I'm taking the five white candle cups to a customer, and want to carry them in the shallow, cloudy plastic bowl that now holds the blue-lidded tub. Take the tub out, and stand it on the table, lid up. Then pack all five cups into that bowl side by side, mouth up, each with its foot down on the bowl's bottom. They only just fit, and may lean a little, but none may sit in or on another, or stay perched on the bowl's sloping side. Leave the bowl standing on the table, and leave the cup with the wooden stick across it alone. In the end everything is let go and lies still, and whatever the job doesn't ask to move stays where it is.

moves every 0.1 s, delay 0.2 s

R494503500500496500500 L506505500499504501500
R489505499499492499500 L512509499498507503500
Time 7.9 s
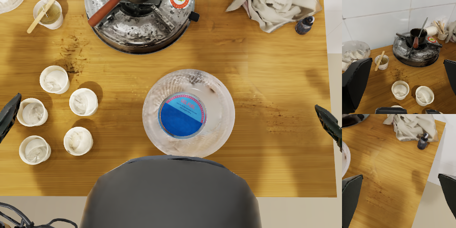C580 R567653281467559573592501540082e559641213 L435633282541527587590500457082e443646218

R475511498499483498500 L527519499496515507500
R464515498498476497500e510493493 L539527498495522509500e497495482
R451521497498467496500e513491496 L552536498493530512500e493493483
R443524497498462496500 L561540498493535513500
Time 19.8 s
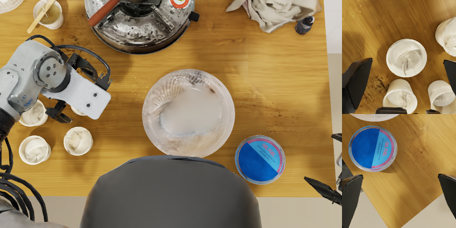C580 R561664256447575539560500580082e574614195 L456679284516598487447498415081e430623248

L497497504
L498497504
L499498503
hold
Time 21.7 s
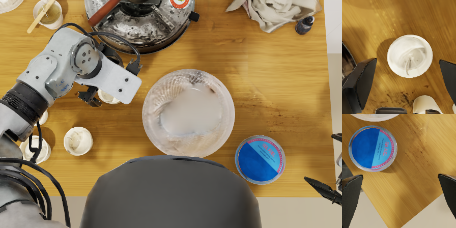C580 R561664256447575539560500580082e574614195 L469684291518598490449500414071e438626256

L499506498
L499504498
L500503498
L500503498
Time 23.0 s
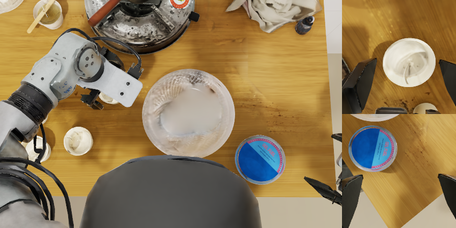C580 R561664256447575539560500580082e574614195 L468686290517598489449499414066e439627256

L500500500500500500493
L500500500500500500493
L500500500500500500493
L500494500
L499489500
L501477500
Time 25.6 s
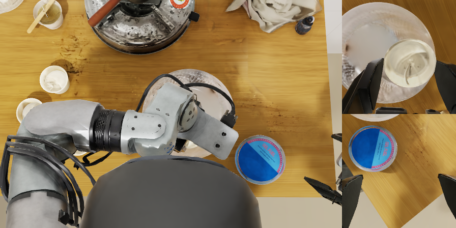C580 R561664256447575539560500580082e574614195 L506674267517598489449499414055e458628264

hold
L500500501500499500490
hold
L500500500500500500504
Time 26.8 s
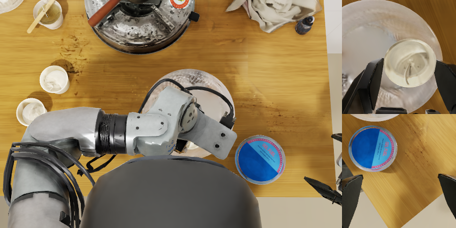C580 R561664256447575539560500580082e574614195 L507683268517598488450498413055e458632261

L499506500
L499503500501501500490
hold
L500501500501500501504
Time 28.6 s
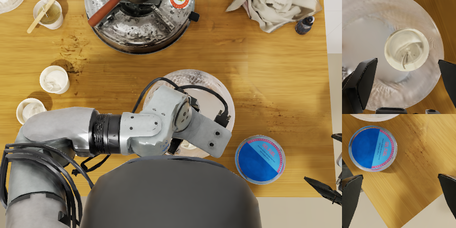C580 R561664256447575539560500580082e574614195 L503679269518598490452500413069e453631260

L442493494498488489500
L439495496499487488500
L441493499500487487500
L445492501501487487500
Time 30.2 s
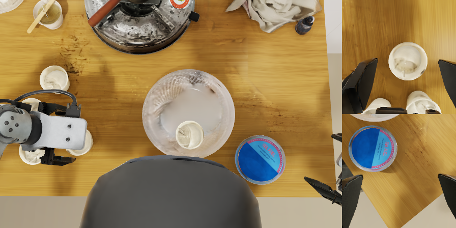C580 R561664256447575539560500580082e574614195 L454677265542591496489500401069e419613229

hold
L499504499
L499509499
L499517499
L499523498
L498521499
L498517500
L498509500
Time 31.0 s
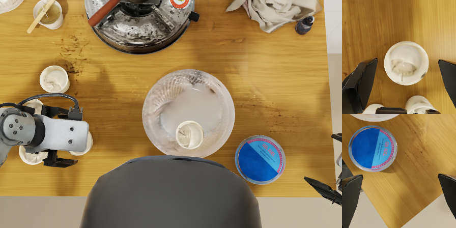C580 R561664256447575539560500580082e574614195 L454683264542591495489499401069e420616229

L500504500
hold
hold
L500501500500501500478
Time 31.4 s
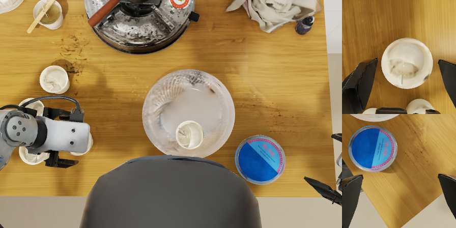C580 R561664256447575539560500580082e574614195 L453686264542591495489499401069e421619229

L500501500500501500478
L500501501500500500487
L501501500500500499493
L501501500500500499493
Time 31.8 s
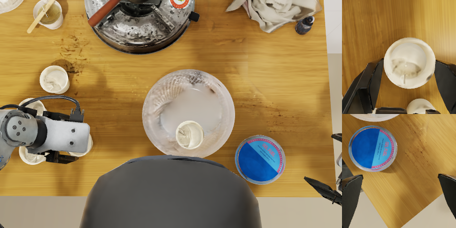C580 R561664256447575539560500580082e574614195 L453686264541591495488500401055e421619230

L500501499499500500493
L500494499
L500488499
L502474500
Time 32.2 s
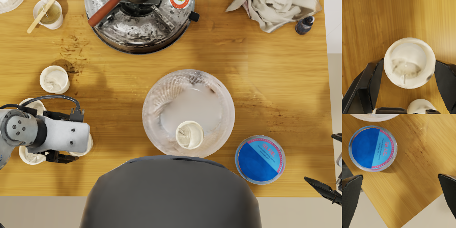C580 R561664256447575539560500580082e574614195 L453686265542591495488500401055e421618230

L507463503
L523465505501499498490
L539471508501498497490
L558483511500498498490
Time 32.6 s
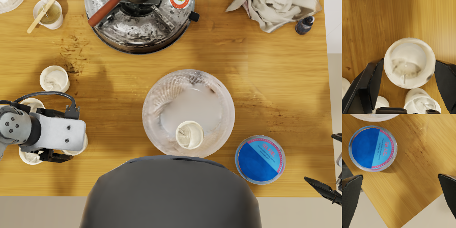C580 R561664256447575539560500580082e574614195 L453678265539592495489499401055e420614230

L566493510499497499504
L569501508498497501500
L564505507497496504490
L564505509498496504490
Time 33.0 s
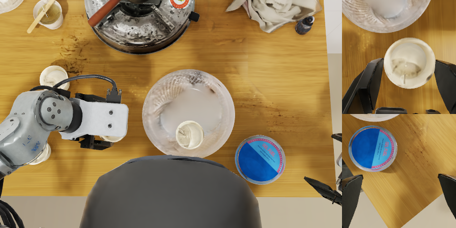C580 R561664256447575539560500580082e574614195 L475671270545589498491502400055e425621239

L564506510498495504490
L559507512499494505504
L558505514500495504500
L542504513500496504490
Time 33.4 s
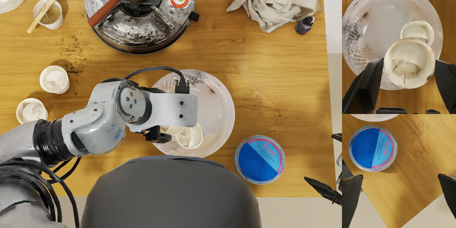C580 R561664256447575539560500580082e574614195 L501672273545589497494499400055e445632255

L530503512501496502490
L514501509501498501490
L507498506502499500504
L502497505
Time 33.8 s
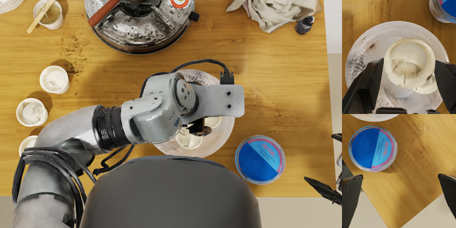C580 R561664256447575539560500580082e574614195 L516674276541591497499497400055e461634260

L503496503502501499490
L503496503
L503496503502501499504
L503497502
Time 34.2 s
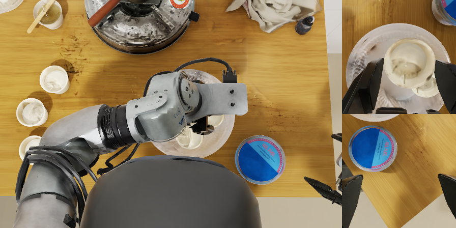C580 R561664256447575539560500580082e574614195 L516674277541591498500498400055e462634260

L501498502501500500490
L501498501
hold
L501500499500500500504
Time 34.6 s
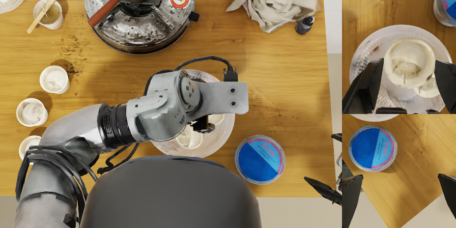C580 R561664256447575539560500580082e574614195 L517673278541591499500500400055e463633260

hold
L500500500500500500490
hold
hold
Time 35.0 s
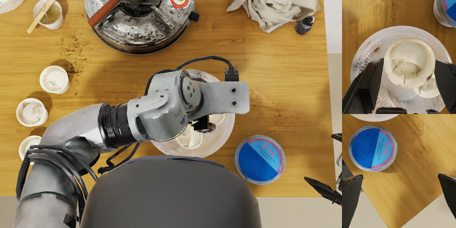C580 R561664256447575539560500580082e574614195 L517673277541591499500499400055e463633261

L501504500500500500504
L503507501
L503517500500500500490
L502525499
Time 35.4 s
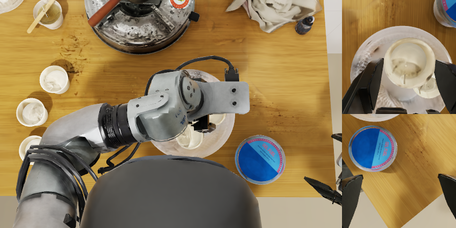C580 R561664256447575539560500580082e574614195 L517673277541591499500499400055e463634260

L499528499
L499526499500501500504
L499518499
L500512499500500500490
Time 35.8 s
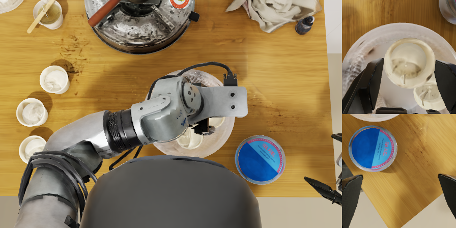C580 R561664256447575539560500580082e574614195 L517681277541591499500499400055e463636258

L501505499
L501503499
L500502499500501500504
hold
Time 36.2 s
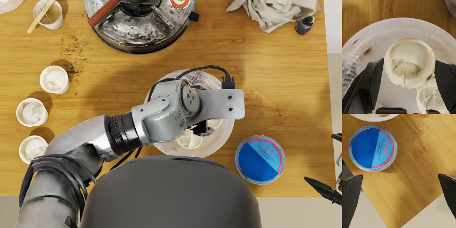C580 R561664256447575539560500580082e574614195 L517685277541591499500499400055e463638256

L500501499500501500490
hold
hold
L500501499500500500517
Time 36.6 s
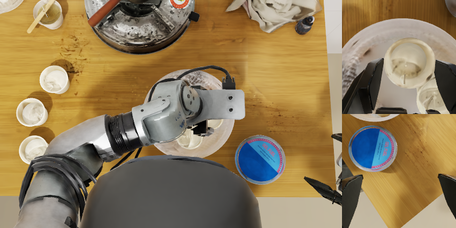C580 R561664256447575539560500580082e574614195 L517685277541591499499500400055e463638256

L500501499500500500517
L500500499500500500512
hold
hold
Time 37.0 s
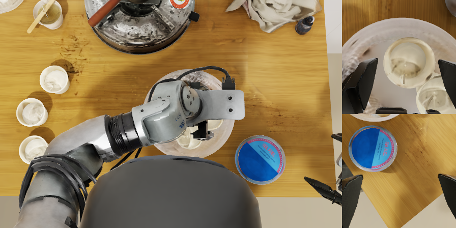C580 R561664256447575539560500580082e574614195 L517685277541591499499499400069e463638256

hold
hold
L500495500
L500489500
L494480502
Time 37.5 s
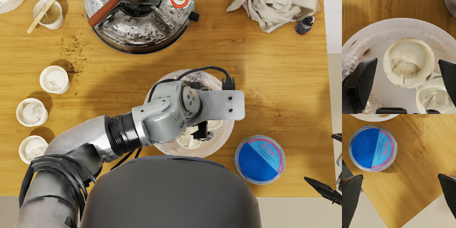C580 R561664256447575539560500580082e574614195 L517685277541591499499500400070e463638257

L489473503500499500500
L472476506499498501500
L459483508498498503500
L444491513499498504500
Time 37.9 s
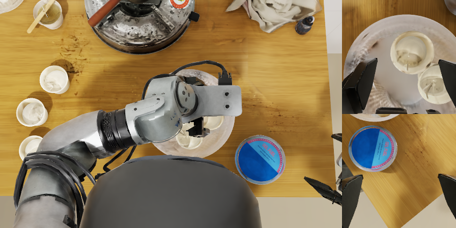C580 R561664256447575539560500580082e574614195 L514679278540592501500501400070e459635258

L440495514499499503500
L437497515499499503500
L438498515499499503500
L438498516499499503500
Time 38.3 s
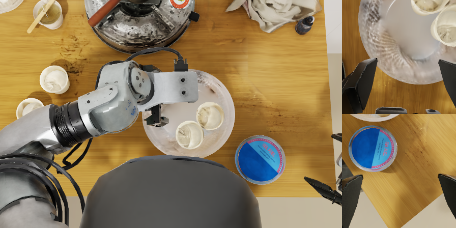C580 R561664256447575539560500580082e574614195 L489677284532595502504500400070e443629257

L434500517499498503500
L433499518499497503500
L432499519500497504500
L435499519500497504500
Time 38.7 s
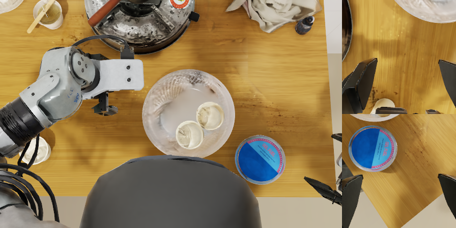C580 R561664256447575539560500580082e574614195 L469678288526596501505500400070e433623252

L435500518500497504500
L448499515501497503500
L460497512501497503500
L478497507
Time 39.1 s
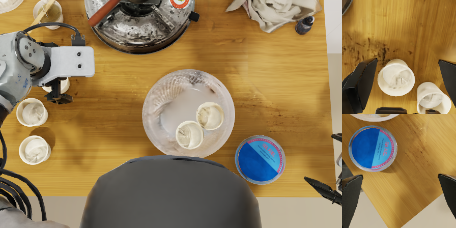C580 R561664256447575539560500580082e574614195 L448678294522598500507498400070e429619250

L488497505
L495498502
L496497502
L496497502
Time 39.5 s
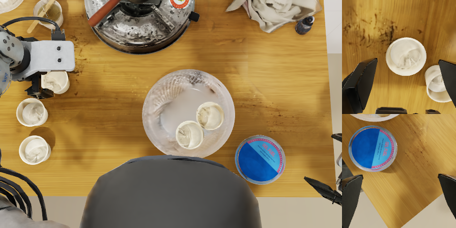C580 R561664256447575539560500580082e574614195 L441679296520598500508499400070e430619251

L496497502
L497497503
L498497502
L499498501
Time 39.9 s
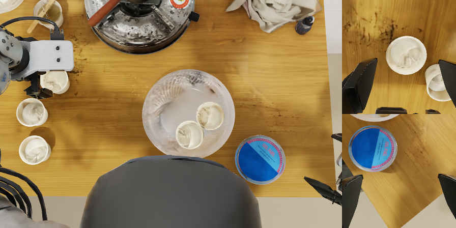C580 R561664256447575539560500580082e574614195 L440678296520598501509499400070e430619251

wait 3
L501505499
L502509499
L502517498
L501523498
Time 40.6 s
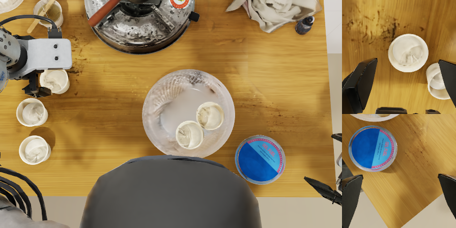C580 R561664256447575539560500580082e574614195 L440678296520598501509499400070e430619251

L500522498
L498518498
L498511498
L498506497
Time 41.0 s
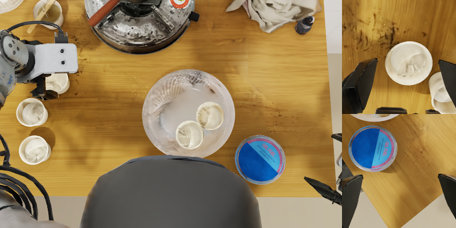C580 R561664256447575539560500580082e574614195 L441684296521598501510499400070e432622252

L499503497
L500503497
L500503498
L500502498
L500502499
hold
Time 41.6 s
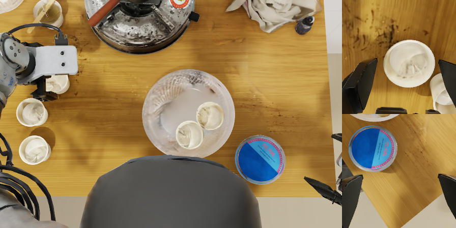C580 R561664256447575539560500580082e574614195 L440686296520598501510499400070e432623252

hold
hold
hold
hold
